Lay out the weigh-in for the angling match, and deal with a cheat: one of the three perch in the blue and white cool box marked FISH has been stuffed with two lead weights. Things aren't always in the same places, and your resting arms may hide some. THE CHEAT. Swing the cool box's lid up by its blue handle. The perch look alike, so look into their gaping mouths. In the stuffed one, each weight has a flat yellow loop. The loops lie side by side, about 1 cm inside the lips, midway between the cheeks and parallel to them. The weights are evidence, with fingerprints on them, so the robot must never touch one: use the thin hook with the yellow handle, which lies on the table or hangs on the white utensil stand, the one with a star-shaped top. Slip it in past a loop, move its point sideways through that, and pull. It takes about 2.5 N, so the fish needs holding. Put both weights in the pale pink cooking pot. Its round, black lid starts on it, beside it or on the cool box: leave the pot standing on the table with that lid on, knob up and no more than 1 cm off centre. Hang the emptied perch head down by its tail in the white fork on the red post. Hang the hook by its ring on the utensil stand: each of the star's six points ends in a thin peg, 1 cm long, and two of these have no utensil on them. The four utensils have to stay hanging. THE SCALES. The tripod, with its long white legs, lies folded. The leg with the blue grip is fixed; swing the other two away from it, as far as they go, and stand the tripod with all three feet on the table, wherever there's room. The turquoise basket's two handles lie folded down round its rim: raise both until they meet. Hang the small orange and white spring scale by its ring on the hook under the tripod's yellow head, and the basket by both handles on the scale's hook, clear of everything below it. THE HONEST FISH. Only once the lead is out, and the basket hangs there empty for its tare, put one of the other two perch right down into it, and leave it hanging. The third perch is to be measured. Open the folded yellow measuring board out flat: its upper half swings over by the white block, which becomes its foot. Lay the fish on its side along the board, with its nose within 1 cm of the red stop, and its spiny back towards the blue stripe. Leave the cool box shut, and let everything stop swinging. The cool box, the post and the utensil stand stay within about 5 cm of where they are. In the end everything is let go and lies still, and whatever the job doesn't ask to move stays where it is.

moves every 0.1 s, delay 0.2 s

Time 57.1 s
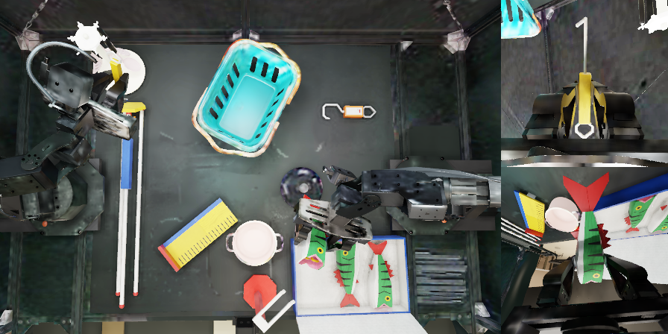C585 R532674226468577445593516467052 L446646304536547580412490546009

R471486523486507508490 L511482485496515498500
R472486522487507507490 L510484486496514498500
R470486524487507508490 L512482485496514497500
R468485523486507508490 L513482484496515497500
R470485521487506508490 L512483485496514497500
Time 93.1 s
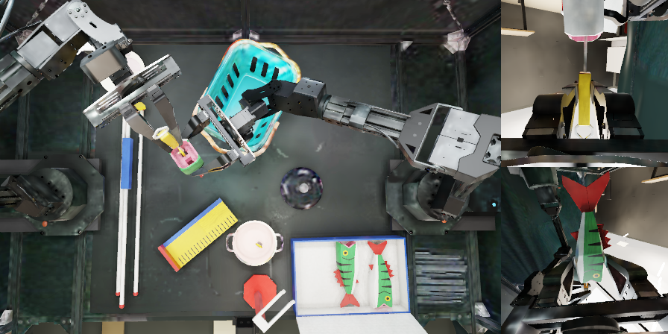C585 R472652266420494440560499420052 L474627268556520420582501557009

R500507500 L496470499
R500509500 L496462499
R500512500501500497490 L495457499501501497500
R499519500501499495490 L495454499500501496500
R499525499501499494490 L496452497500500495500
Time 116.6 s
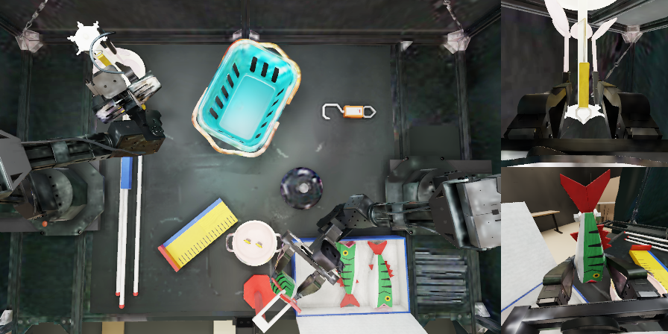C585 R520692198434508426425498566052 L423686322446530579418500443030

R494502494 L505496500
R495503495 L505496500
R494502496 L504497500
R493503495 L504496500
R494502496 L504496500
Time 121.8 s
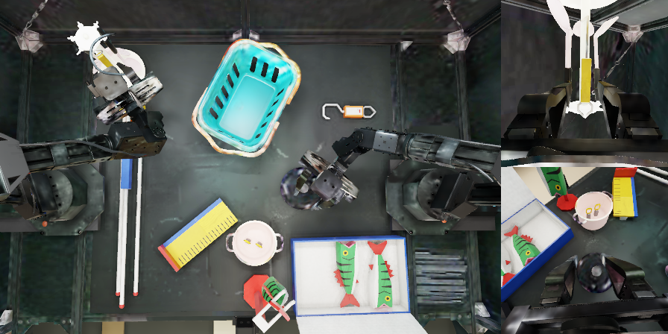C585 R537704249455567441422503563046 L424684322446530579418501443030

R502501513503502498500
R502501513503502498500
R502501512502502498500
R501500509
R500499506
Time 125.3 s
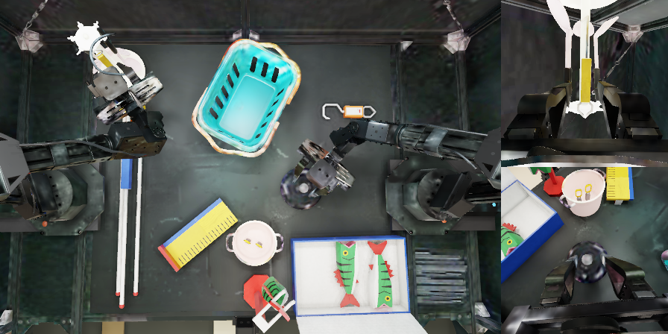C585 R537711256455571446424502565046 L424684322446530579417501444030

R501511494
R502511493
R502510493
R502507494
R503506493
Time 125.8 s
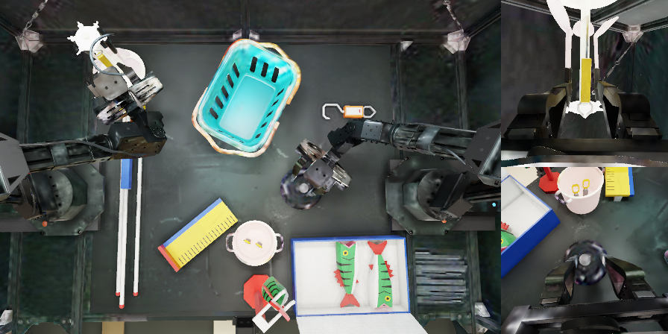C585 R536714257454571446425501566046 L424684322446530579417501444030

R503505493
R503504493
R504504493
R504504494
R503504494
R504504494
R504504493
R503504494
R503504494
R504504493
R504504493
R503504494
R502502496500498500500
R501501498500499500500
R501501498
R502501498
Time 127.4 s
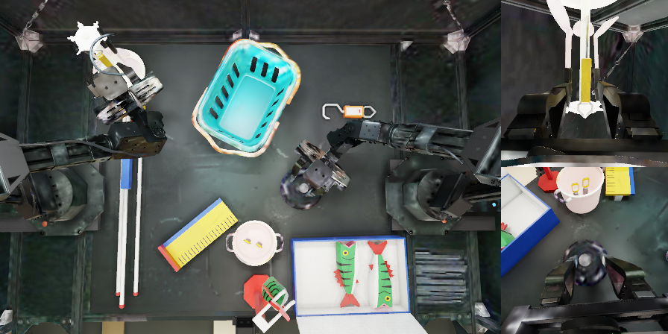C585 R536715256454571446425501566046 L424684322446530579417501444030

R502501496500499499487
R503503494500498499487
R505503492500498499492
R505504491500497499500
R505503491499497499475
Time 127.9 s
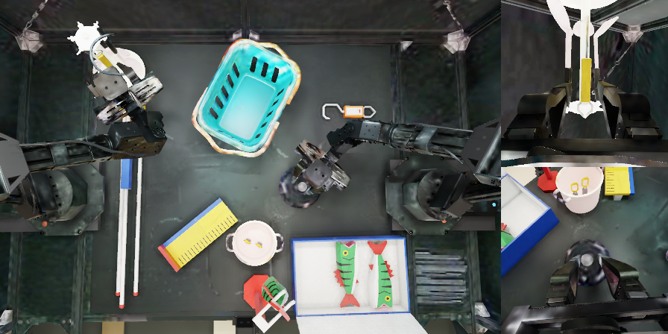C585 R536715257454571446425502566034 L424684322446530579417501444030

R504502492499497500476
R504502493500497500485
R504502493500498500485
R504503493499498499485
R503482492
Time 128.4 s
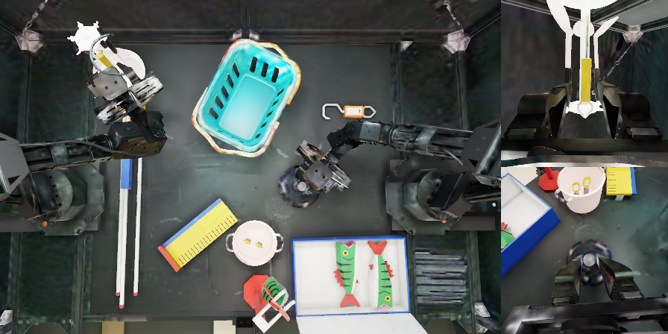C585 R536715256454571446425501566025 L424684322446530579417501444030

R502462491500497499490
R491452483501496502490
R480454474502494504490
R473465469501495502490
R472474469500496500490
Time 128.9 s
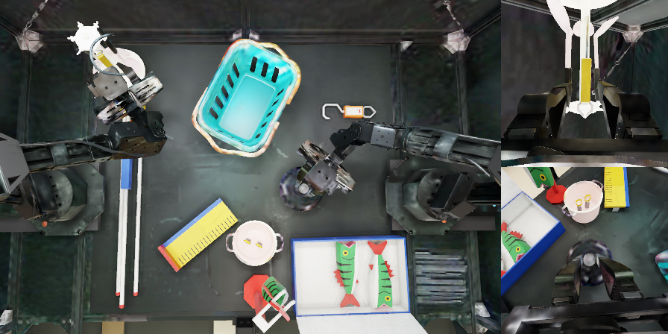C585 R534702252454571446425502566025 L424684322446530579417501444030

R474481474500497500490
R472486473501497500490
R471493471501497500490
R472497471502496499490
R472500469502496500490
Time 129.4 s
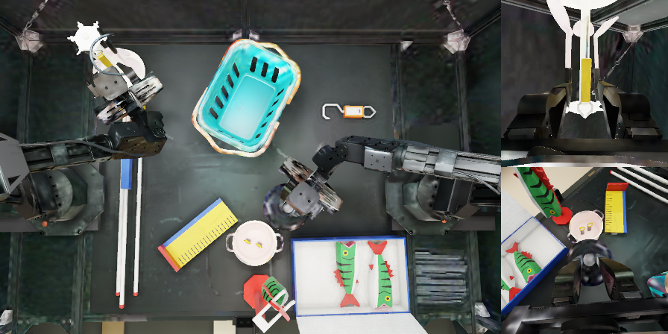C585 R522693241456571445423503564025 L424684322446530579417501444030

R472502469502497501490
R474503470
R482503479
R485503482501499500490
R487503484500500500490
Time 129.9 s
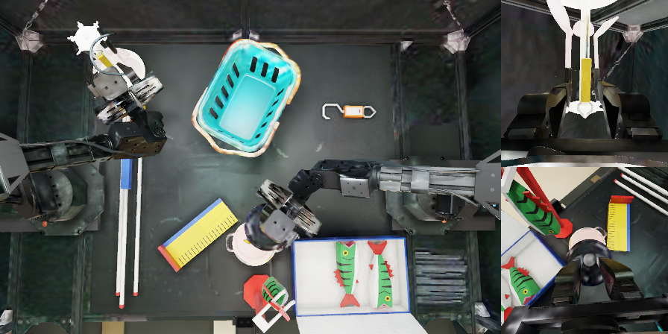C585 R512694229458572445422502562025 L424684322446530579417501444030

R487503482
R489502483500500501490
R491502485
R492501487
R493501488
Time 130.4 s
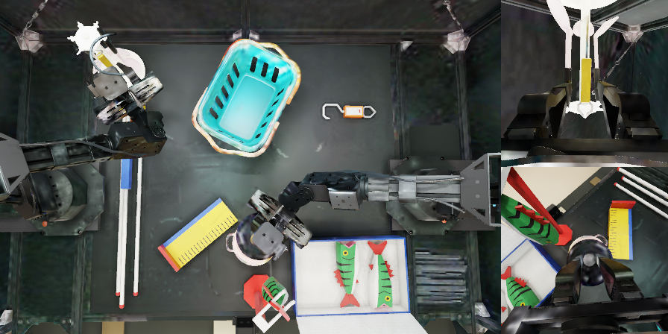C585 R507696225457572446423502564025 L424684322446530579417501444030

R493501488
R493501488500500501490
R494500488
R496500491
R497499493
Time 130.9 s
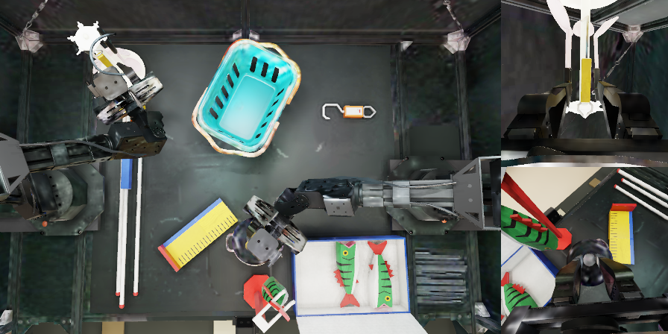C585 R505696222456572446424502565025 L424684322446530579417501444030

R498499495
R498499495
R498499495
R498499495
R498499495
R499499495
R499500497
hold
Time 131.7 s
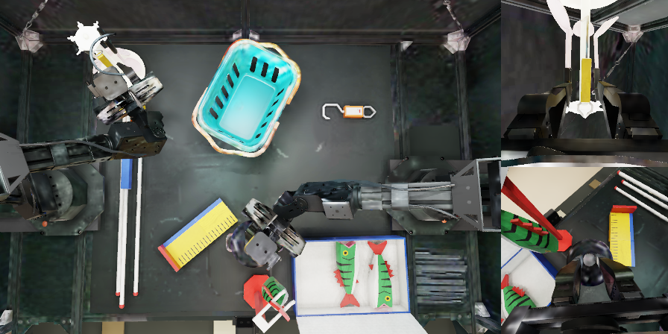C585 R505696221456572446424502565025 L424684322446530579417501444030

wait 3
R501503501
R501507502
R501509503
R503510503
R504509504
R504509504
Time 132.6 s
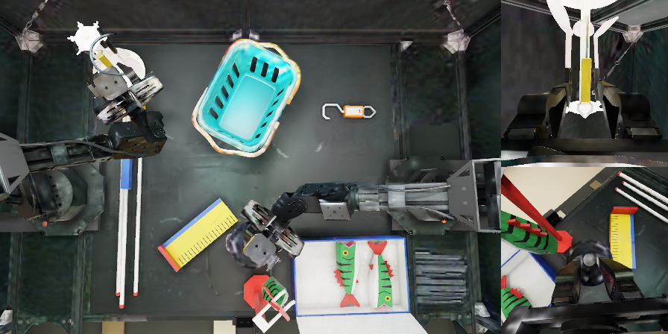C585 R504697220456571446423501564025 L424684322446530579417501444030

R504511504
R503511504
R504511504
R504508504
R504506504
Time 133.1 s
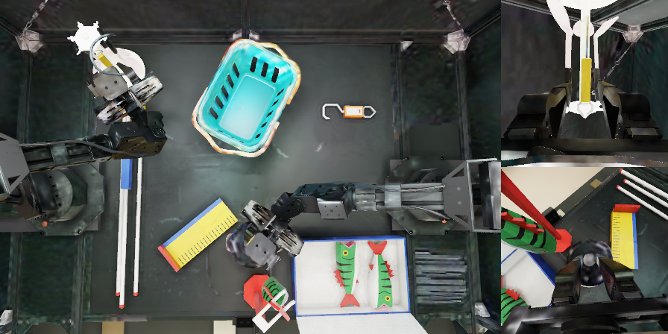C585 R504700220456571445423501564025 L424684322446530579417501444030

R504505504
R504505504
R503504504
R501502503
R501502503
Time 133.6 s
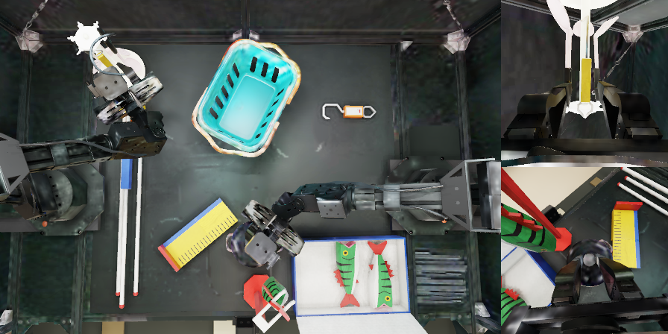C585 R505701220456571445423502564025 L424684322446530579417501444030

R501502503
R501502503
R501502503
R501502503
R501502503
R501502503
R501501502
R501502502
R501501502
R501502502500500500520
R500501502500500500520
R500501501500500499515
R500498497
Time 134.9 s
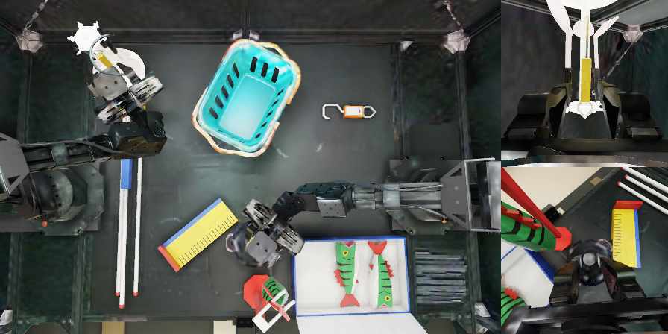C585 R505702221456572446423502564042 L424684322446530579417501444030

R500498496
R499497496
R499497496
R506476499500499500517
R513454502501498500517
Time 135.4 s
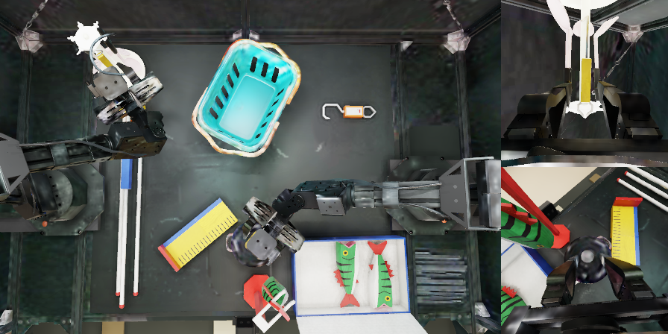C585 R505702222457572446423501564044 L424684322446530579417501444030

R524458499506494500510
R533476494510490499500
R532492492510490498500
R535498486511489496500
R538500484513488496500
